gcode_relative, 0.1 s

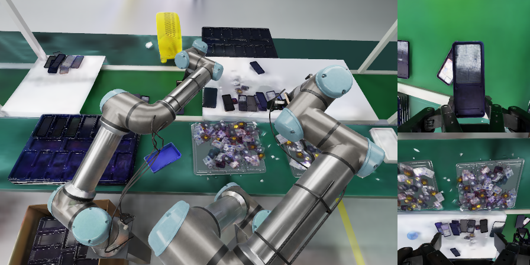R 369 -363 430, 48 -2 -88, 2 100 -1, 88. L 729 22 106, -20 25 -95, 12 -95 -28, 52. Camera -161 -42 1039, 57 -2 -82, 1 -100 3

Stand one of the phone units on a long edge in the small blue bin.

T1 G91 G1 X9.3 Y3.9 Z-6.6 A0.9 B-0.5 C-0.7 S87.6
T2 G91 G1 X0.0 Y0.3 Z-1.4 A0.0 B0.0 C0.0 S34.8
